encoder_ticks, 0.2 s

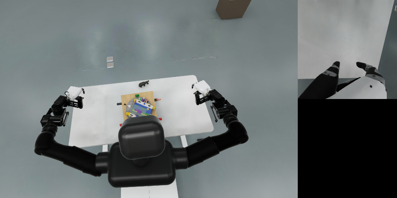R joints 87 -71 -23 78 -82 -9 18, 478 -402 177, 28 25 -93, 92 22 33, 35, tips -3 139 200, -2 176 211, -20 118 166, -41 123 160, -62 131 156. L joints -92 68 26 -68 80 2 -17, 511 415 175, 27 -24 -93, 92 -20 32, 27, tips 13 119 201, 14 166 216, 27 115 170, 49 119 164, 70 124 158. Camera -108 -35 1151, 49 -3 -87, -8 -100 -1
3034,1237,1789,2930,1118,1940,2248,35,-3,139,200,-2,176,211,-20,118,166,-41,123,160,-62,131,156,1000,2824,2340,1277,2956,2072,1853,27,13,119,201,14,166,216,27,115,170,49,119,164,70,124,158

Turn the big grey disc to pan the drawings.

3021,1245,1787,2892,1131,1942,2261,40,-3,140,200,-2,176,211,-19,118,166,-41,123,160,-62,131,156,1000,2824,2340,1277,2956,2072,1853,30,13,119,201,14,166,216,27,115,170,49,119,164,70,124,158
